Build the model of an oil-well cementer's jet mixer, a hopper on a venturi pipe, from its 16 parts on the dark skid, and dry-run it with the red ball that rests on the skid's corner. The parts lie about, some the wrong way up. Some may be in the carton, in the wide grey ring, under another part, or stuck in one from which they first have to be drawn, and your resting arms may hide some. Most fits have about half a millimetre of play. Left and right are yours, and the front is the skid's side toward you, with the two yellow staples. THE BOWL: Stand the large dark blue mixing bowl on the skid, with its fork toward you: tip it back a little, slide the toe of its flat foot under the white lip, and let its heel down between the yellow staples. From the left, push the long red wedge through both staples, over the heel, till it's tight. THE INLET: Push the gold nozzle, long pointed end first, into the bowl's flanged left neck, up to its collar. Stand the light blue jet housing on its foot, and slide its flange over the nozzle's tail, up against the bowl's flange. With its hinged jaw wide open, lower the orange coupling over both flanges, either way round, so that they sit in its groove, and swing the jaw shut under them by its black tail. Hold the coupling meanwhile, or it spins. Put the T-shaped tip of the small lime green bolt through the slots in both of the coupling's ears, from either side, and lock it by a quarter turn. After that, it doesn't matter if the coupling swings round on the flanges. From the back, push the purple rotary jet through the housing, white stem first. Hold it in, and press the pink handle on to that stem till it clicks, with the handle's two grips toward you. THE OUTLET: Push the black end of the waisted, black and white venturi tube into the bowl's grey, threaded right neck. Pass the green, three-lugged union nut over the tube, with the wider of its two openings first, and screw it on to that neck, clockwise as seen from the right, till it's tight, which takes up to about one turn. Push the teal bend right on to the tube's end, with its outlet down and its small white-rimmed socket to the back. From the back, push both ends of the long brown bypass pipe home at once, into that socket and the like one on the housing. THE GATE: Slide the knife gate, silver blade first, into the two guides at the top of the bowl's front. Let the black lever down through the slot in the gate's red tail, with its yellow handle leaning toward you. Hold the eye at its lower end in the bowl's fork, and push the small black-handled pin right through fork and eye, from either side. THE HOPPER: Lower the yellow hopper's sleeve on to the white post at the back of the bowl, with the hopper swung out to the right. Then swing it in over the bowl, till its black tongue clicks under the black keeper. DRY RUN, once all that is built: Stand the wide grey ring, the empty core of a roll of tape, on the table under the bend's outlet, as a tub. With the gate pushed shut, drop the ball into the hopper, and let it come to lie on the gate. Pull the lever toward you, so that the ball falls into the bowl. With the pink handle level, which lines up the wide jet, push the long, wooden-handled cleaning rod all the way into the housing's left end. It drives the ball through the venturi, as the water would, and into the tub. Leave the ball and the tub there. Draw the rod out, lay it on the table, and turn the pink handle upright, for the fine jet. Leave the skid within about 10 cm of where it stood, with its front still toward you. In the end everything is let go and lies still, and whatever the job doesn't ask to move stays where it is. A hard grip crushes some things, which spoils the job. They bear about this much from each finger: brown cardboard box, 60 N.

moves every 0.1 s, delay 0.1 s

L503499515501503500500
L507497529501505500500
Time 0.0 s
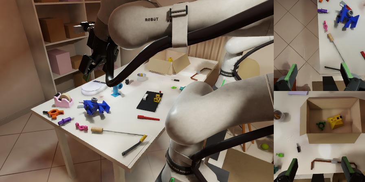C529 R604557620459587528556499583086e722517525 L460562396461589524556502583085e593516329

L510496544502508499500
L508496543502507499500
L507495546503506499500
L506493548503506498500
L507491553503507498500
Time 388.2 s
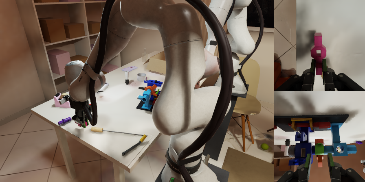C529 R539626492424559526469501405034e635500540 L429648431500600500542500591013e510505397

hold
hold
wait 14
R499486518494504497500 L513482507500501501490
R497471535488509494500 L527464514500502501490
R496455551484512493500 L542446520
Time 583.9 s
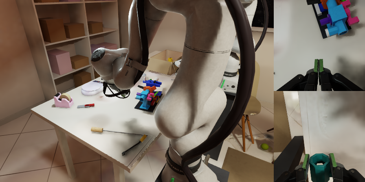C529 R582643527500600501416499554041e654491553 L480620465523583551579515441000e530491372

R498502499
R498502499
R498502499
R498502499
R498502500
R498502499
R498501499
R498501499
R498500500
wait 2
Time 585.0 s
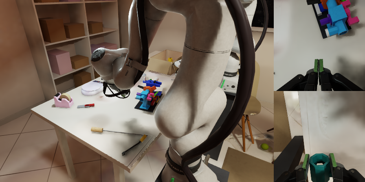C529 R582643527500600501416500553041e653491553 L480620465523583551579515441000e530491372

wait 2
R494493512500499500490
R488486524500498500490
R483479535501498499490
R488480530
R489476531501498499490
R490474533501497499490
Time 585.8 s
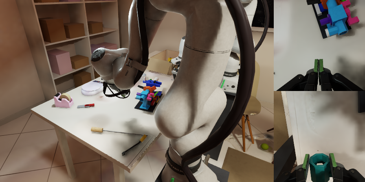C529 R576640534500600501415499552041e654491555 L480620465523583551579515441000e530491372

R489471538502496499490
R493476530502497499490
R491476532502497499490
R488477534502497498490
R484476540503496498490
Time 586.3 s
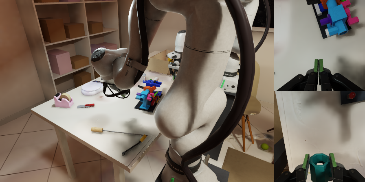C529 R571634544499600501413499550041e657490558 L480620465523583551579515441000e530491372

R488481532503497498490
R485485532503497498490
R481489532503496498490
R475491536503496498490
R480495530503497498490
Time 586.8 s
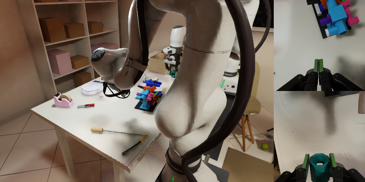C529 R563628555499600501411499547041e656490560 L480620465523583551579515441000e530491372

R475499528503497497490
R470501525503497497490
R463501526503496497490
R458503515503496496490
R455506503503496496490
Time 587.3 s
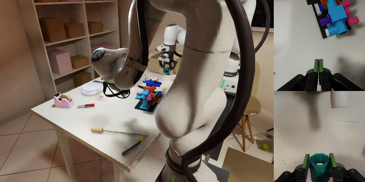C529 R554627563498600502410497544041e650492561 L480620465523583551579515441000e530491372

R458508494503496496490
R467511480502496496490
R477511472502497496490
R486510468501498497490
R491507471501499497490
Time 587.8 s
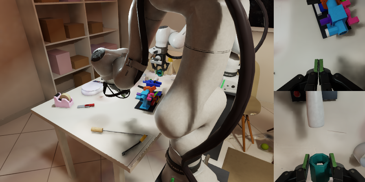C529 R539630560500600505407498538041e637497558 L480620465523583551579515441000e530491372

R494505476
R496502484
R497500487501502498490
R498499488501502498490
R498498488501502498490
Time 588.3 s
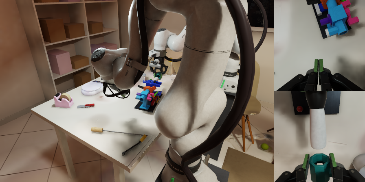C529 R536633553500600505406498535041e633499556 L480620465523583551579515441000e530491372

R499498488502502498490
R499498488502503498490
R499499488502503498490
R500499491502502498490
R501498494502502498490
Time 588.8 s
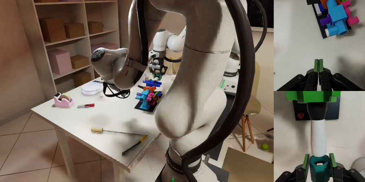C529 R535633549500600505406498535041e632499555 L480620465523583551579515441000e530491372

R502498497502502498490
R502497498502502498490
R502497499502502498490
R502497499502502498490
R502497499502502498490
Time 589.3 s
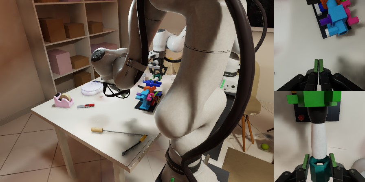C529 R535633548500600505406499535041e631500554 L480620465523583551579515441000e530491372

hold
R500499502
R500500503
R500501503
R500501503
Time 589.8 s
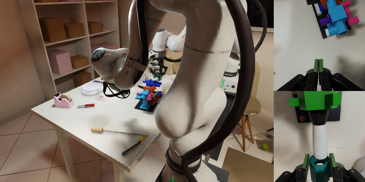C529 R535632547502600506407500537041e631500554 L480620465523583551579515441000e530491372

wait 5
R498501499498500501490
R497502499497500502490
R497502499497500502490
R497502498497500502490
R496502496497500502490
R496502494497499502490
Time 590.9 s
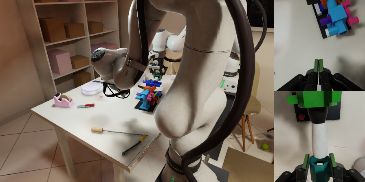C529 R535633548502600506407500537041e631500554 L480620465523583551579515441000e530491372

R496502493
R496502491
R495502490
R495502488
R495503488
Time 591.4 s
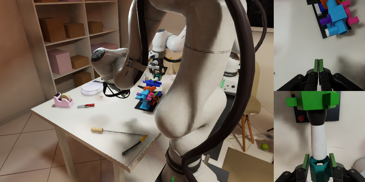C529 R535633547502600506407499537041e631500554 L480620465523583551579515441000e530491372

R496503489
R496503491
R497502492
R497502493
R497501493
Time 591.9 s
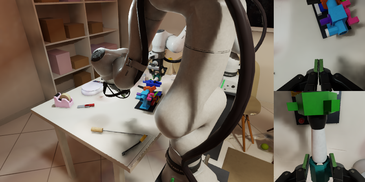C529 R534633546502600506407499536041e630500553 L480620465523583551579515441000e530491372

R497501493
R498501494
R498501496
R499500498
hold
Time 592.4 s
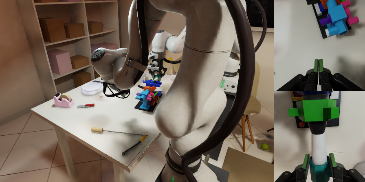C529 R534634544501600504407499537041e630501553 L480620465523583551579515441000e530491372

R500499502
R500499502
R501499502
R501499502
hold
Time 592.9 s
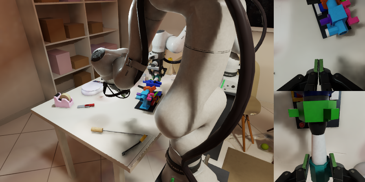C529 R533634544501600504407499536041e630501553 L480620465523583551579515441000e530491372

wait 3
R500499498
R498498495
R498498495
R497498493499500501490
R497499491498501501490
R496499490495501502490
R495499488493500503490
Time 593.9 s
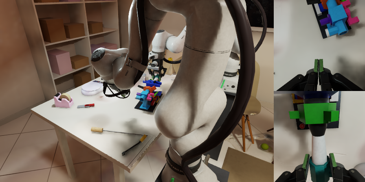C529 R533634543500600503407499536041e630501553 L480620465523583551579515441000e530491372

R495499487494500503490
R495498488496500502490
R496498488498500502490
R496498488
R496498488
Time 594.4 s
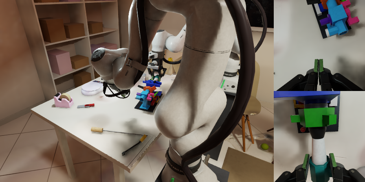C529 R532634542499600498407500537041e630501554 L480620465523583551579515441000e530491372

R496498488
R496498488
R496498488
R496498488
R496498488
R496498488
R498499494
R500500500500500500490
R500500500500500500516
R500500500500500500516
R500500499500500500516
R501500500500500500510
R502501501
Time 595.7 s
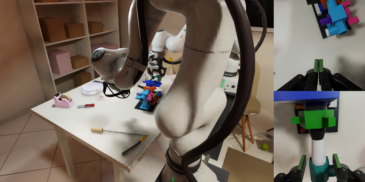C529 R532633541499600498407500536056e630501554 L480620465523583551579515441000e530491372

R502501502
R502501502
R502501502
R502501501
R502501501
R502501500
R502501500
R502493501
R502485501
R502467501
R503452501
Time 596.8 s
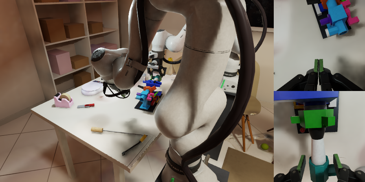C529 R532632542499600498407499537057e630500554 L480620465523583551579515441000e530491372

R503457502
R503469502
R503484502
R503495502
R503499502
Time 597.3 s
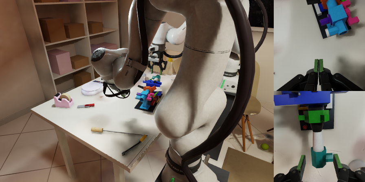C529 R532621541497600497407499537057e636497555 L480620465523583551579515441000e530491372

R503499502
R502498502
R500498502
R499498502
R498498502
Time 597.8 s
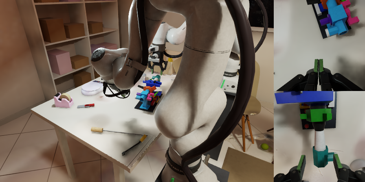C529 R533622542499600497407500537057e636497555 L480620465523583551579515441000e530491372

R498498501
hold
hold
hold
hold
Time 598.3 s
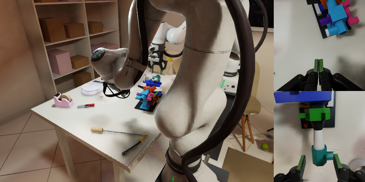C529 R532621542499600498407500536057e636497555 L480620465523583551579515441000e530491372

hold
R510501507499508500490
R520501515497516500490
R529500523496523500492
R536499527495526501500
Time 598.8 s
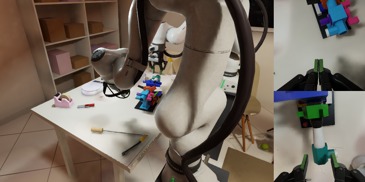C529 R534621544500600498410501545046e638496556 L480620465523583551579515441000e530491372

R538497527494528503500
R538497525494529504500
R538498524494529504500
R538498524494529504500
R538499524494529504500
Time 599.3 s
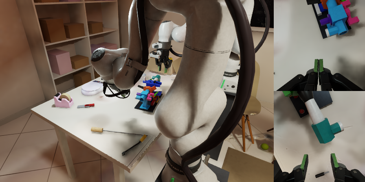C529 R545621554500600494428504570046e646493559 L480620465523583551579515441000e530491372

R537499525494529504500
R537498525494529504500
R536498525493529504500
R536498525493530503500
R536498525493530503500
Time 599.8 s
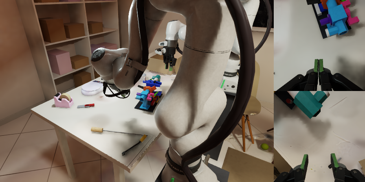C529 R558621565497599489460508591046e658490562 L480620465523583551579515441000e530491372

R536498525493530503500
R535498524493529503500
R535498524493529502500
R535498524493529502500
R534498523493529502500
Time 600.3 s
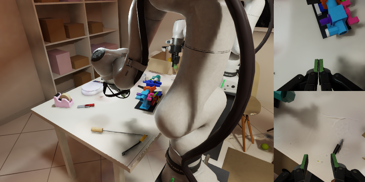C529 R571621576494599485495515599046e669489564 L480620465523583551579515441000e530491372

R535499523493529502500
R535499523493529502500
R535498522492529501500
R534498522492529501500
R534498521491529500500
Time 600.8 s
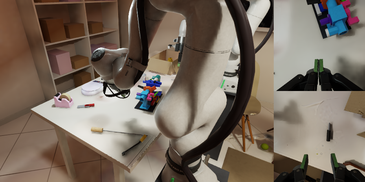C529 R583621587490598481530521593046e679490563 L480620465523583551579515441000e530491372

R535498520491529499500
R535498520491529499500
R534498520490528499500
R534498520490528499500
R534498520490528498500
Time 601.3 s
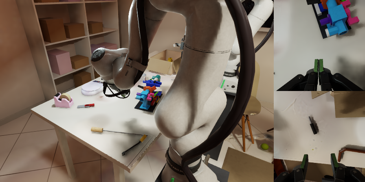C529 R594621596487597478559526577046e686490561 L480620465523583551579515441000e530491372

R533498519490528498500
R532500519490528498500
R532501520490528498500
R532503520490527497500
R531505520490527497500
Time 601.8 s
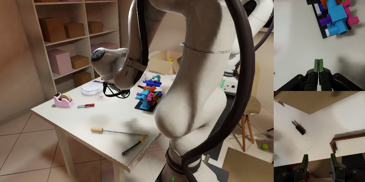C529 R608621607482595473584529546046e690491557 L480620465523583551579515441000e530491372

R530508520490527496500
R529511521490527495500
R529515521489527494500
R528518523489526494500
R527521524488526494500
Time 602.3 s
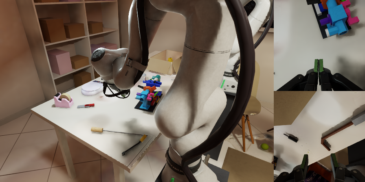C529 R618623614479593470595527515046e690491557 L480620465523583551579515441000e530491372

R526523525488527493500
R525524525487527493500
R525525525487527493500
R526526526487526493500
R527527526488526492500
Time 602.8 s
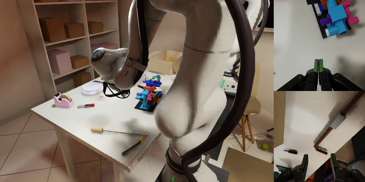C529 R630630623475590465596518477047e681490566 L480620465523583551579515441000e530491372

R525526525488525492500
R522524523489523493500
R519521520491519494500
R513516515494513496500
R510513512495511497500
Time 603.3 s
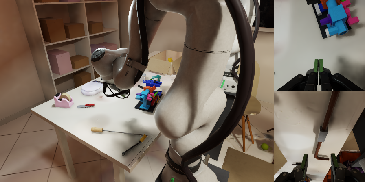C529 R638638630473588462587505451047e671491577 L480620465523583551579515441000e530491372

R508510511495511498500
R508509510496511498500
R509509510496510499500
R508509509496509499500
R508508509496509499500
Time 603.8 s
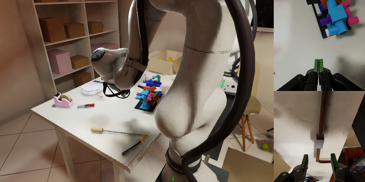C529 R641640633472587460582500442047e666492582 L480620465523583551579515441000e530491372

R508508509497508499500
R506507508498507499500
R504506507498506500500
R502504505499504500500
R501503504499504500500
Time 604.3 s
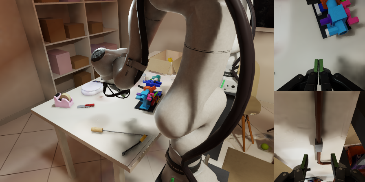C529 R643642634471587460578497438047e664493585 L480620465523583551579515441000e530491372

R501503504499503500500
R501502503499503501500
R501502503
R501502502
hold
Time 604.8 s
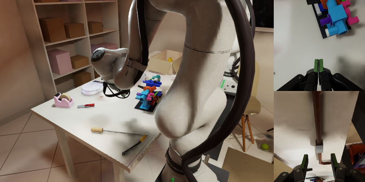C529 R644643635470586460576496435047e663494586 L480620465523583551579515441000e530491372

hold
hold
hold
hold
hold
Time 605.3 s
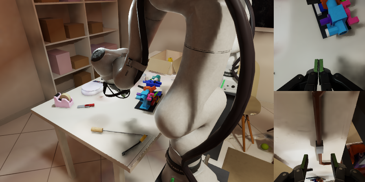C529 R644643636470586459576496435047e663494586 L480620465523583551579515441000e530491372

hold
R496509494502500501500
R494518489503499502500
R493526485
R494533484
